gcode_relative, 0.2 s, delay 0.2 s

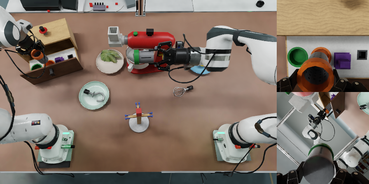R 328 -31 388, 0 100 -1, -69 -1 -72, 61. L 488 658 180, 3 2 -100, 33 -94 -1, 71. Camera -106 22 1058, 36 1 -93, 0 -100 -1

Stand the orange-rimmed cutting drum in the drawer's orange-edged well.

T1 G91 G1 X-0.3 Y-0.3 Z0.2 A0.0 B0.0 C0.0 S20.7
T2 G91 G1 X-0.3 Y0.1 Z-10.3 A0.2 B0.1 C0.1 S30.4
